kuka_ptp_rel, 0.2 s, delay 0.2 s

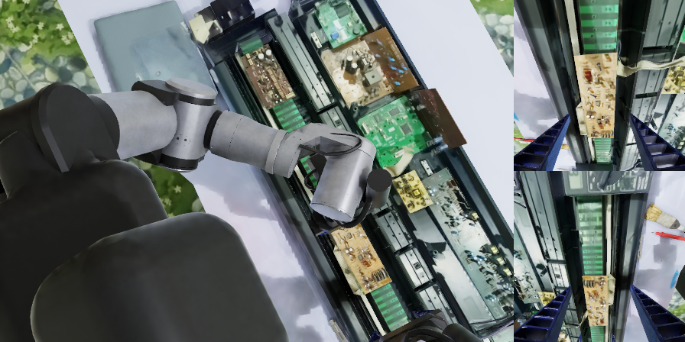R joints -25 -46 25 -106 -52 87 36, 333 -220 161, 7 9 -99, -100 0 -7, 77. L joints -38 12 -37 -84 31 86 -48, 351 -10 121, 8 -16 -98, 100 0 8, 78. Camera 151 -15 1227, 8 15 -99, 89 -45 0

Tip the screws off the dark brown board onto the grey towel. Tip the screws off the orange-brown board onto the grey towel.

R: GRIP(78.5)
L: PTP_REL {A1 -0.60, A2 0.81, A3 -1.27, A4 -0.08, A5 0.97, A6 -0.60, A7 -0.83}
L: GRIP(77.9)
